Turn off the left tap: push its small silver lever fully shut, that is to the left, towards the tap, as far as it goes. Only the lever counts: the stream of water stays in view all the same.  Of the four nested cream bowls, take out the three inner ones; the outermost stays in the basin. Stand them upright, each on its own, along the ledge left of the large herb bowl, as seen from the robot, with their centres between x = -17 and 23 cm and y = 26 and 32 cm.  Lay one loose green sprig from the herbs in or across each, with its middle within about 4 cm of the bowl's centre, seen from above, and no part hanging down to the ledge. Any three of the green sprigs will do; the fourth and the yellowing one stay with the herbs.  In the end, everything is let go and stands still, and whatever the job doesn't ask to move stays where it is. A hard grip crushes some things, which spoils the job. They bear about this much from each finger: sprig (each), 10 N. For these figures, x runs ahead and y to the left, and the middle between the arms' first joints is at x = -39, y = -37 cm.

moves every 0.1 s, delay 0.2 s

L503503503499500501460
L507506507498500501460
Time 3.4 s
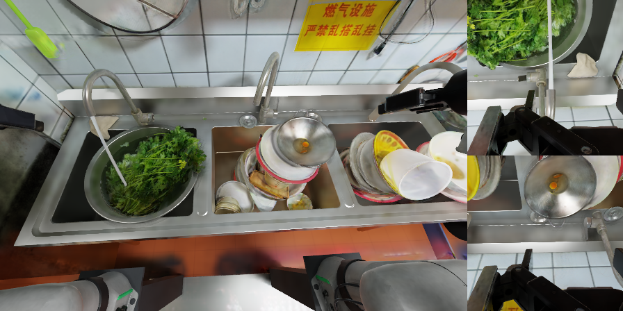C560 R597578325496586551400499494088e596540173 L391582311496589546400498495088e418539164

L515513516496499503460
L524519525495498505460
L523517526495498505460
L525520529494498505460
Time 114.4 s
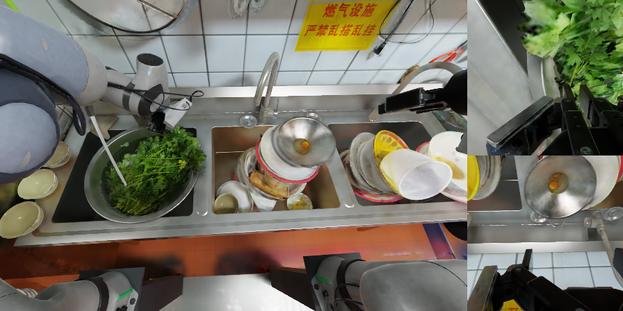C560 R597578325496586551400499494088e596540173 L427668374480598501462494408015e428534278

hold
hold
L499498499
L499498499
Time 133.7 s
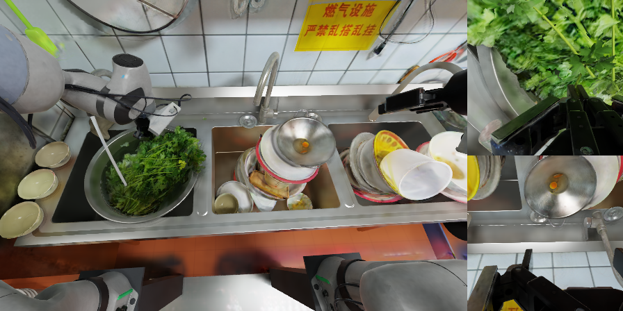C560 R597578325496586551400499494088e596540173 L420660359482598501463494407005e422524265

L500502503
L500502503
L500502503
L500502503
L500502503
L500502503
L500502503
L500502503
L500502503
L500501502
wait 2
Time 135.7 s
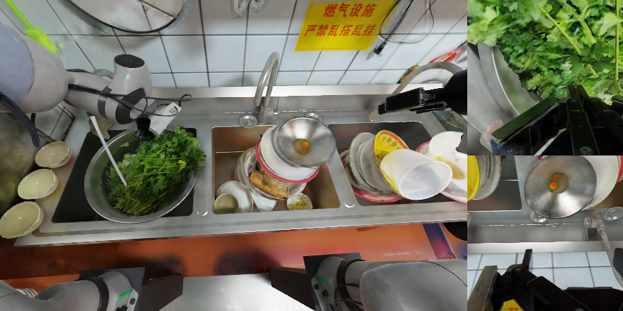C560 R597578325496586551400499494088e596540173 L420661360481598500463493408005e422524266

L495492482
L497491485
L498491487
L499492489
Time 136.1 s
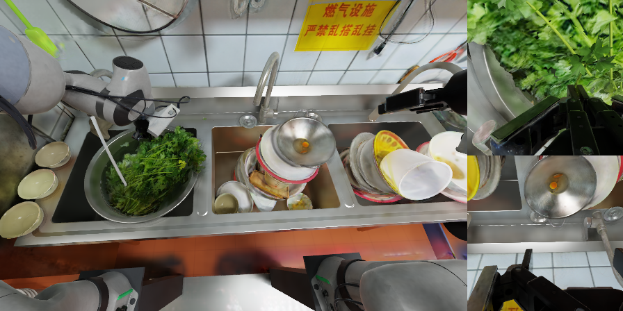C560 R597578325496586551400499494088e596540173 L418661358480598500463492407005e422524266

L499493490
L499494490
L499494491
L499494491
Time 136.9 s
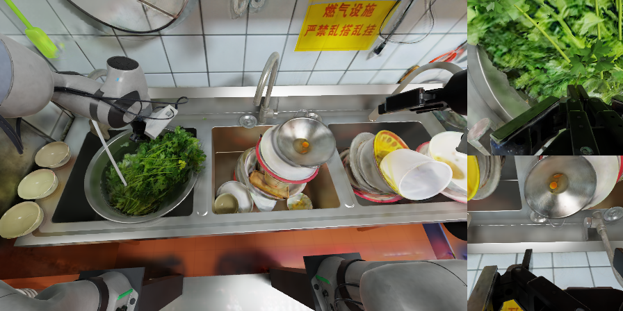C560 R597578325496586551400499494088e596540173 L418658355482598501463493407005e421522262

L500502503
L500502503
L500502503
L500502503
L500502503
L500502503
L500502503
L500502503
L500502503
L500502503
L500502502
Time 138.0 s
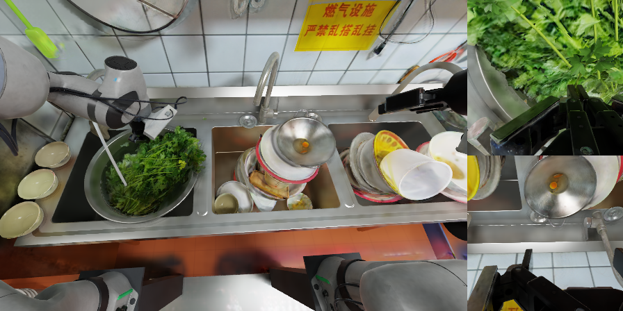C560 R597578325496586551400499494088e596540173 L418658354482598501463494407005e420521261

hold
hold
hold
hold
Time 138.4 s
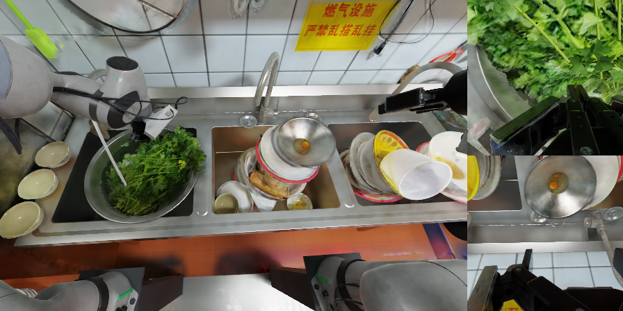C560 R597578325496586551400499494088e596540173 L418659355481598500463493408005e421522262

L499498496
L498497493
L496496490
L495495487
L495494484
L495493482
L496492482
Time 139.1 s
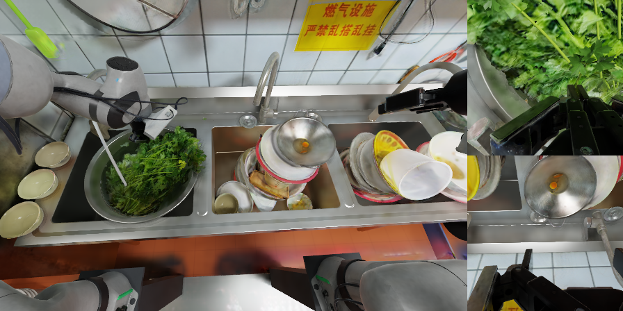C560 R597578325496586551400499494088e596540173 L417659355481598500462493408005e421522262

L497491485
L498492487
L499492489
L499493489
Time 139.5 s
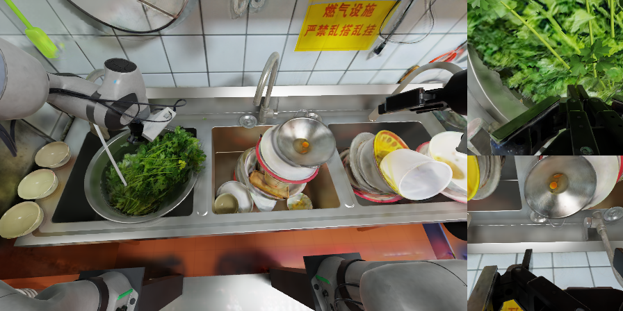C560 R597578325496586551400499494088e596540173 L416659353480598500462492408005e420521261

L499494490
L499494491
L500495493
L500497496
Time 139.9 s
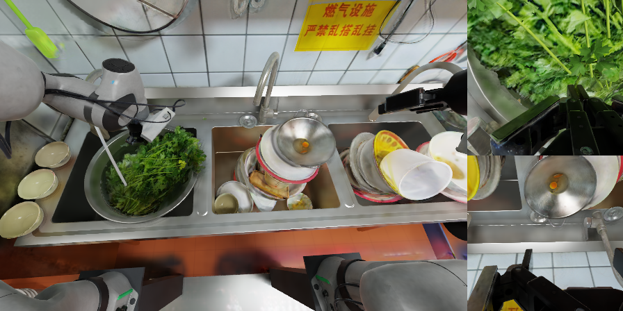C560 R597578325496586551400499494088e596540173 L416658352481598500462493408005e419520260

hold
hold
L500502502
L500502503
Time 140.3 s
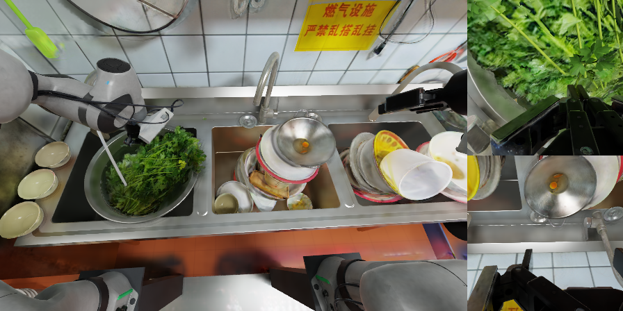C560 R597578325496586551400499494088e596540173 L416657350482598501463494407005e418519257

L500502503
L500502503
L500502503
L500502503
L500502503
L500502503
L500502503
L500502503
L500502502
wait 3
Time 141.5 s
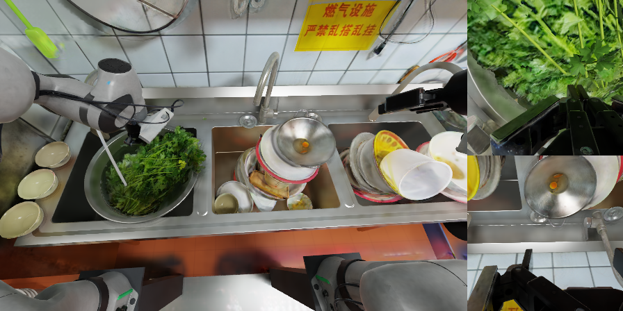C560 R597578325496586551400499494088e596540173 L416657350481598501463493408005e419519258

L499498496
L497497493
L496496490
L495495487
L495494485
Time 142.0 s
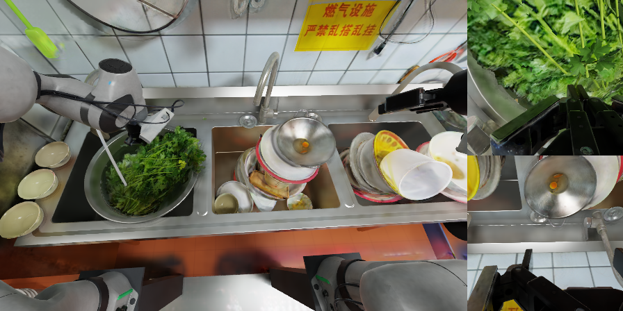C560 R597578325496586551400499494088e596540173 L416658350481598501463493408005e419519258

L495493483
L496492482
L497491484
L498491486
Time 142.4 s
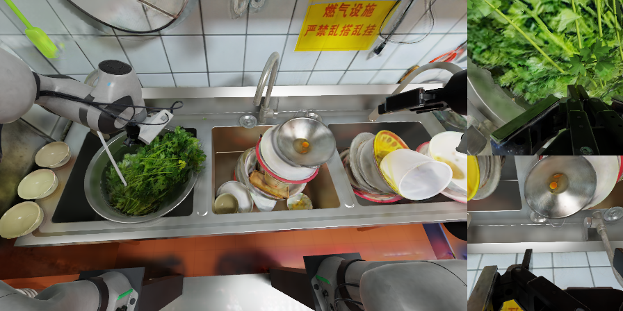C560 R597578325496586551400499494088e596540173 L414658349480598500463492408005e419519258

L499492488
L499493489
L499493489
L499494490
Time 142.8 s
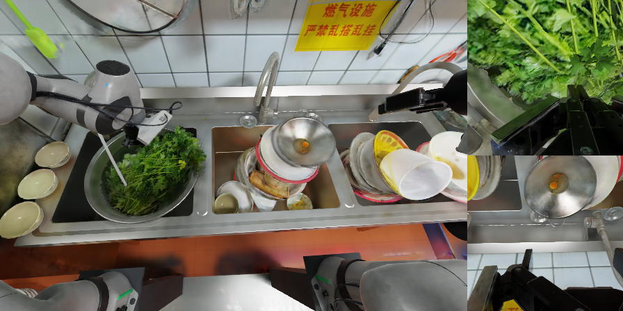C560 R597578325496586551400499494088e596540173 L414657348480598500463493408005e418519257

L499494493
L499496496
hold
hold
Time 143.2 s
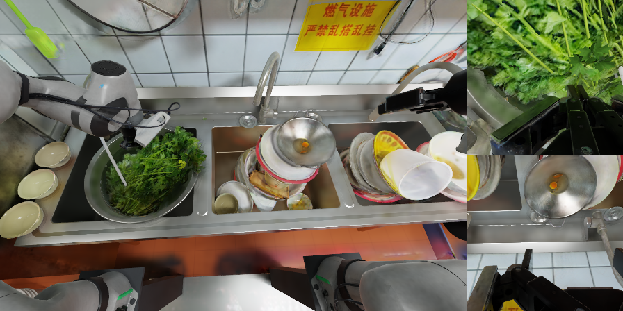C560 R597578325496586551400499494088e596540173 L414656345481598500463493407005e417518254

L500503503
L499503503
L499503503
L499503503
L500503503
L500503503
L500503503
L500503503
L500502503
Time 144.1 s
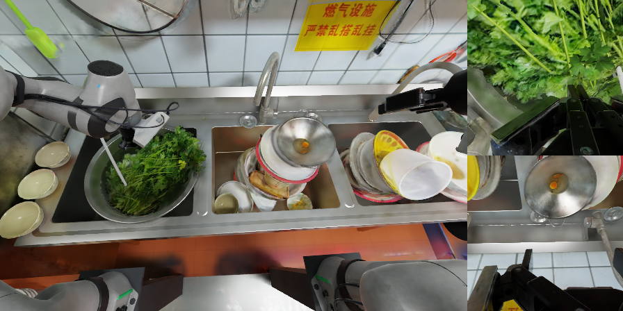C560 R597578325496586551400499494088e596540173 L414655345482598501463494407005e416517253

L500500503
L500499502
hold
hold
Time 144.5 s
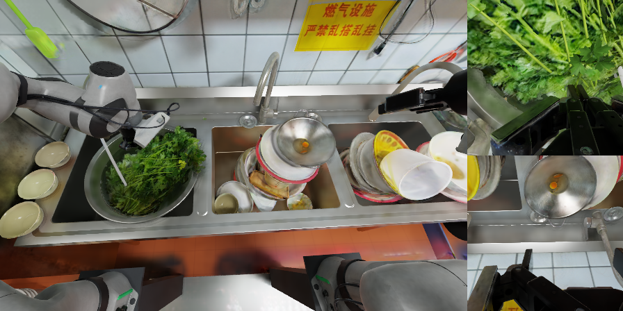C560 R597578325496586551400499494088e596540173 L414656345481598501463494407005e417517254

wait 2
L499498495
L498497492
L497497489
L496496486
L496495484
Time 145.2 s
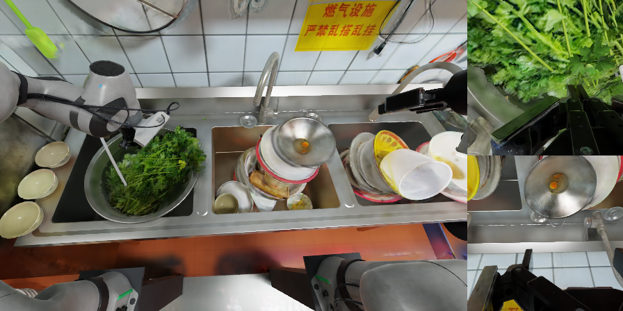C560 R597578325496586551400499494088e596540173 L413656346481598501463494407005e417517254

L497494482
L498492483
L499491484
L500491487
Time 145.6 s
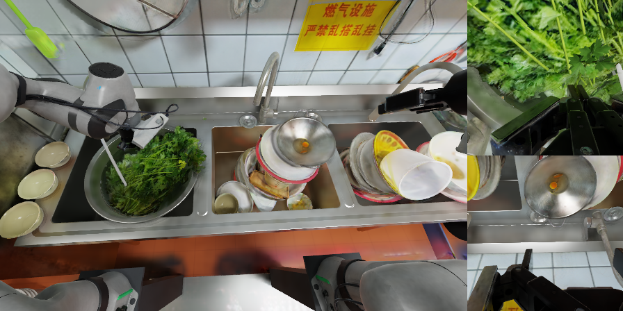C560 R597578325496586551400499494088e596540173 L412656344480598500462493408005e416517254

L500492488
L500493489
L500494489
L500494489
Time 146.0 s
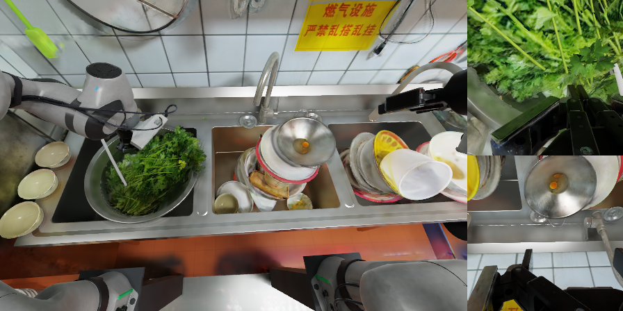C560 R597578325496586551400499494088e596540173 L412656343481598500462493408005e416517252

L500494491
L500495493
L500497496
L499499498
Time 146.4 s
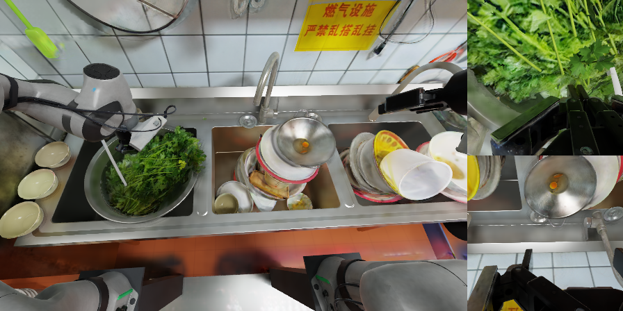C560 R597578325496586551400499494088e596540173 L412655342481598501462493408005e415516251

hold
L499502502
L500502502
L501502503
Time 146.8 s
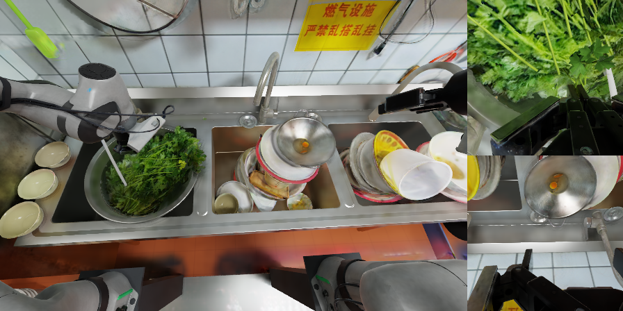C560 R597578325496586551400499494088e596540173 L412654340482598501462494408005e414515249

L501502503
L501502503
L501502503
L501502503
L501502503
L501502503
L501502503
L500501502
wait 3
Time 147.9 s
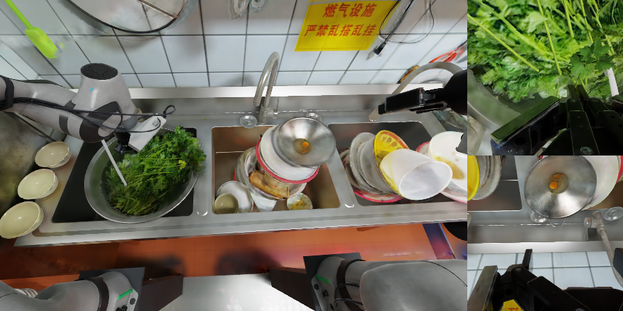C560 R597578325496586551400499494088e596540173 L412654341481598501462494408005e414516249

L498499496
L497498492
L496498490
L495497487
L496497485
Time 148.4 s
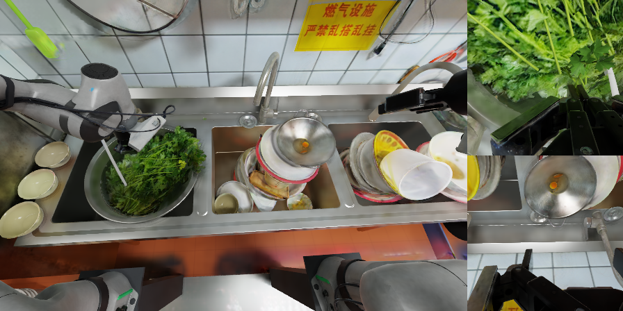C560 R597578325496586551400499494088e596540173 L411654341481598500463493407005e415516250

L496496483
L497494484
L499493486
L500492488
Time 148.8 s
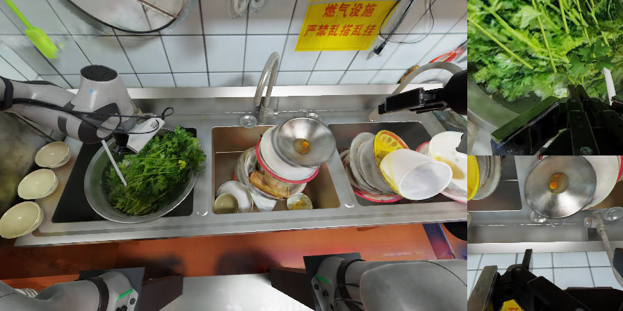C560 R597578325496586551400499494088e596540173 L410655339480598499463492407005e414516250

L501492490
L501493490
L501494491
L500494490
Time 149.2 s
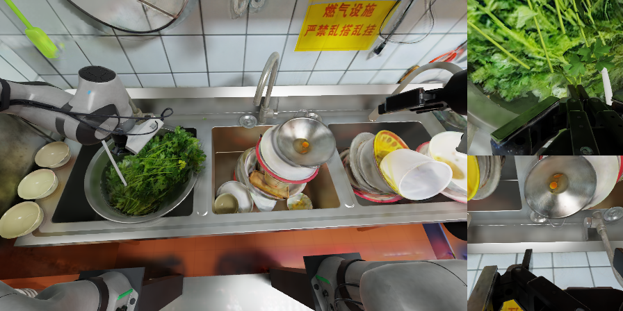C560 R597578325496586551400499494088e596540173 L409655338480598499463492407005e414515249

L500494492
L500495494
L499497497
hold
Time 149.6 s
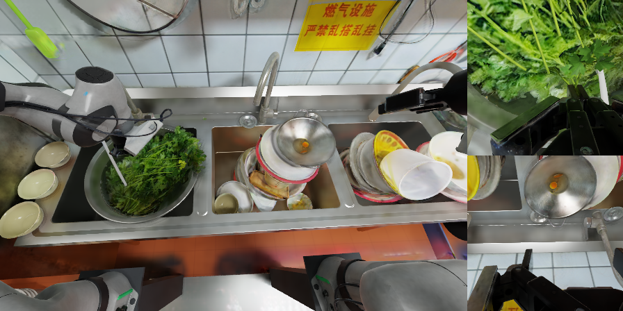C560 R597578325496586551400499494088e596540173 L410654336481598500463492408005e413515246

L499501502
L500503503
L501503504
L501503503
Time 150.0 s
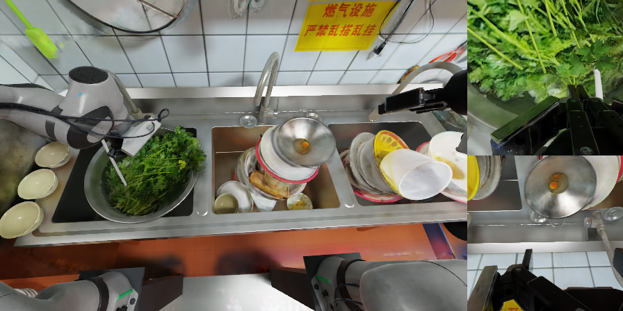C560 R597578325496586551400499494088e596540173 L409653335482598501463494407005e412514244

L500503503
L500503502
L500503502
L500503502
L500503502
L500502502
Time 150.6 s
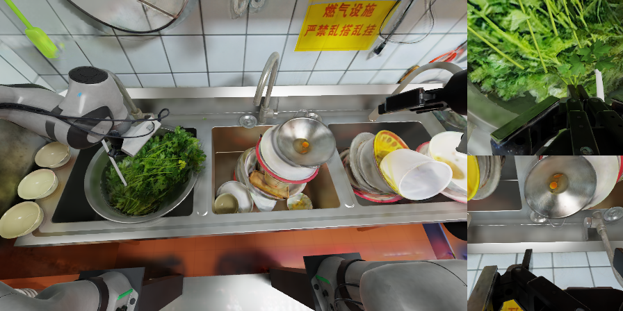C560 R597578325496586551400499494088e596540173 L409653336482598501463494407005e412514244

L500500503
L500499503
L500498503
L500499502
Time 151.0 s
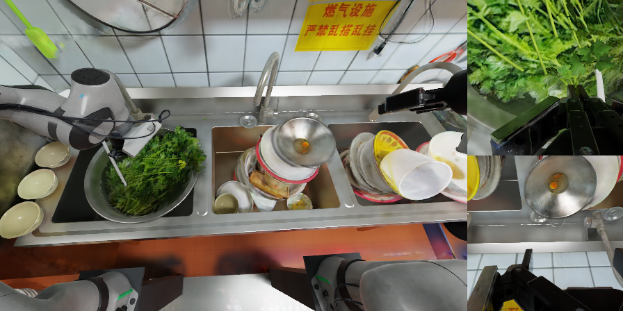C560 R597578325496586551400499494088e596540173 L409654336482598501463494407005e412514245

hold
hold
L498500495
L496500492
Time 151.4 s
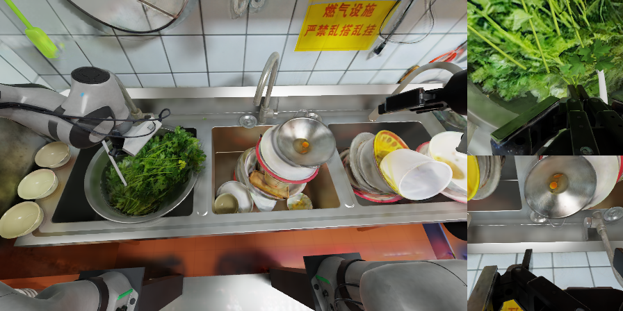C560 R597578325496586551400499494088e596540173 L409653336481598501463494407005e412514245

L495499489
L494499487
L495499485
L495498483
L496497484
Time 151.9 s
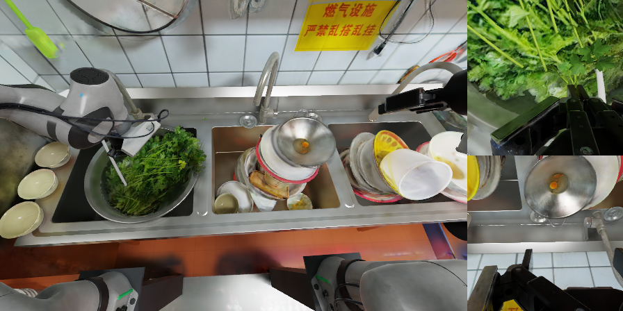C560 R597578325496586551400499494088e596540173 L408654336481598500463493407005e412514245

L498495486
L500494488
L501493490
L501493491
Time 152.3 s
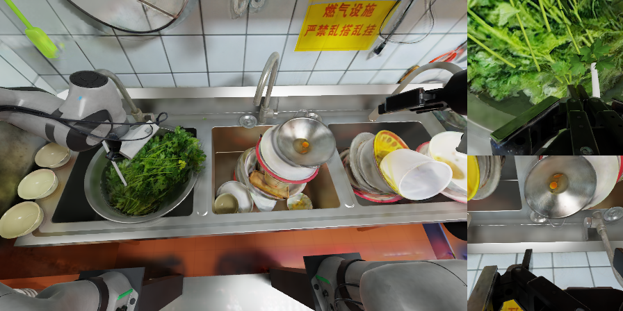C560 R597578325496586551400499494088e596540173 L406655334480598499463492408005e412514245

L501493491
L501493492
L501495494
L500497496
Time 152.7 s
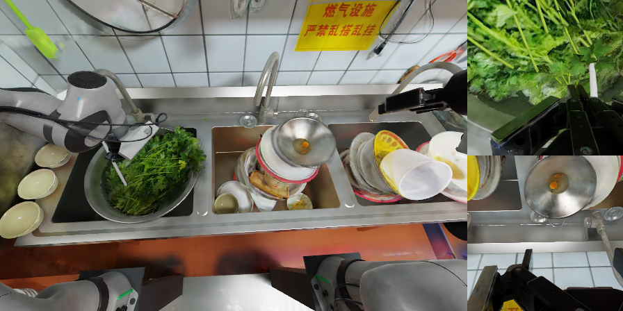C560 R597578325496586551400499494088e596540173 L407654333481598500462492408005e411514244

hold
hold
L500502503
L500502503
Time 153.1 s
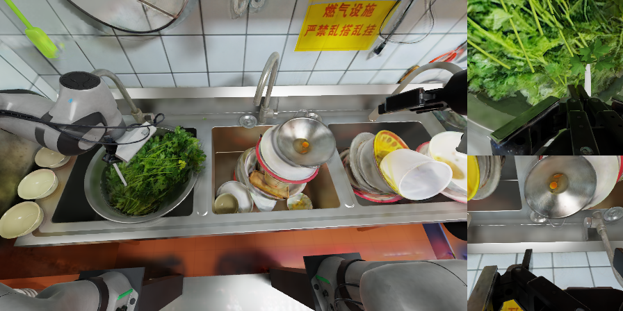C560 R597578325496586551400499494088e596540173 L407653331482598501463494407005e410513240

L500502503
L500502503
L500502503
L500502503
L500502503
L500502503
L500502503
L500502503
L500501502
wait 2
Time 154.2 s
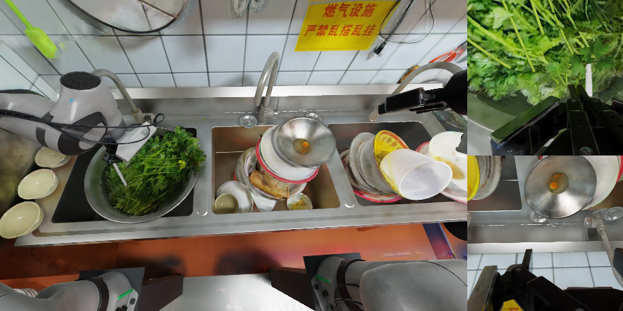C560 R597578325496586551400499494088e596540173 L407653331481598501462493408005e410513241

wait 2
L498500495
L497500493
L495501490
L495501488
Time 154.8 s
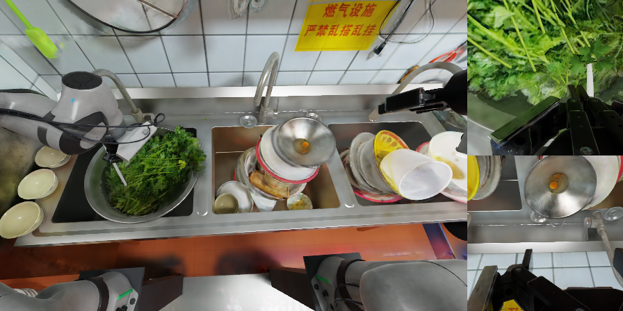C560 R597578325496586551400499494088e596540173 L406653332481598501463493408005e410514242

L495501486
L495500485
L496499486
L497497488
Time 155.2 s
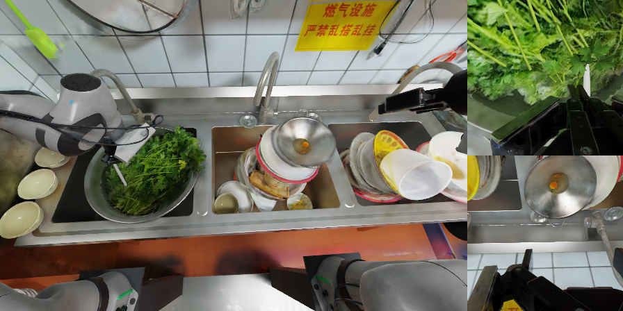C560 R597578325496586551400499494088e596540173 L405654330480598500462492408005e410514242

L498496490
L499495491
L499494491
L500494491
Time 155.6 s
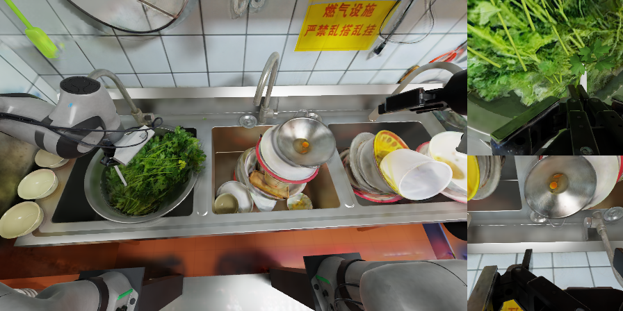C560 R597578325496586551400499494088e596540173 L404655329480598499462492408005e410514241

L500494492
L500495494
L500497496
hold
hold
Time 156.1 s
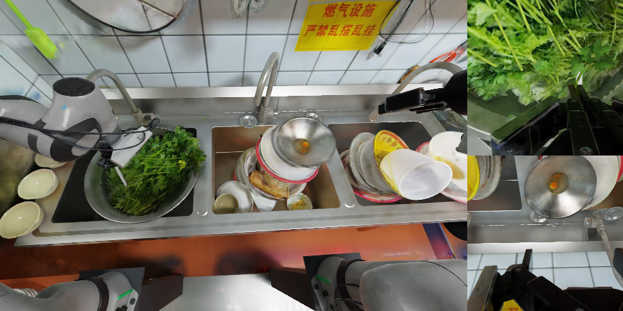C560 R597578325496586551400499494088e596540173 L404654327481598501463493407005e409513238

L501502502
L501502503
L500502503
L499502503
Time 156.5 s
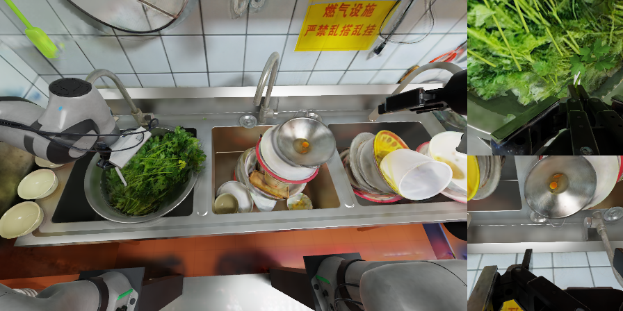C560 R597578325496586551400499494088e596540173 L404653326482598501462494407005e408513237

L499502503
L499502503
L499502503
L499502503
L499502503
L499502502
hold
